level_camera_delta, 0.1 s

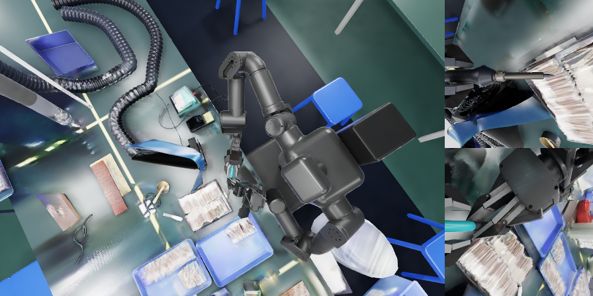R 44 1328 121, -9 66 -75, -99 0 12, 39. L 39 1341 79, -53 70 47, -83 -54 -12, 21. Camera 1505, 0 98 19, 100 0 0

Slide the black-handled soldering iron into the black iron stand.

R500500500500500500461 L500500500500500500479
